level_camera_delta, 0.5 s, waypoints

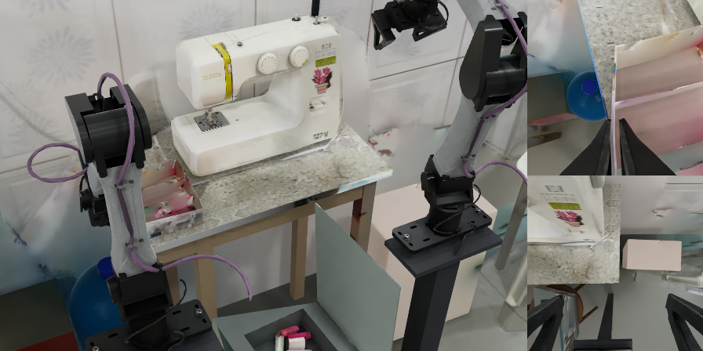R 273 589 1229, -21 89 42, 90 0 43, 90. L -295 870 1032, -8 71 70, 96 -13 23, 7. Camera 903, 0 61 80, 100 0 0

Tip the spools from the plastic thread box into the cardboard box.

R500500500 L496496502501499503493
